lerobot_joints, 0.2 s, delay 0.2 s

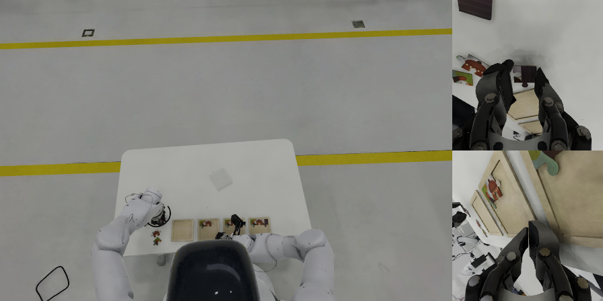R joints -40 -66 -26 -77 71 1 -18, 357 12 12, 41 55 -73, -44 -58 -69, 0. L joints 24 -66 28 -45 -94 48 -7, 463 289 30, -2 1 -100, 90 -43 -2, 24. Camera 27 -28 1445, 50 -2 -87, -7 -100 -1
{"right_j1.pos": -40.2, "right_j2.pos": -65.8, "right_j3.pos": -25.6, "right_j4.pos": -77.3, "right_j5.pos": 70.7, "right_j6.pos": 0.9, "right_j7.pos": -18.1, "right_grip.pos": 0, "left_j1.pos": 23.5, "left_j2.pos": -65.7, "left_j3.pos": 28.4, "left_j4.pos": -44.7, "left_j5.pos": -94.0, "left_j6.pos": 47.8, "left_j7.pos": -7.1, "left_grip.pos": 21}

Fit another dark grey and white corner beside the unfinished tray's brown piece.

{"right_j1.pos": -40.2, "right_j2.pos": -65.8, "right_j3.pos": -25.6, "right_j4.pos": -77.3, "right_j5.pos": 70.7, "right_j6.pos": 0.9, "right_j7.pos": -18.1, "right_grip.pos": 0, "left_j1.pos": 18.6, "left_j2.pos": -76.5, "left_j3.pos": 36.1, "left_j4.pos": -52.5, "left_j5.pos": -78.6, "left_j6.pos": 44.6, "left_j7.pos": -16.0, "left_grip.pos": 18}
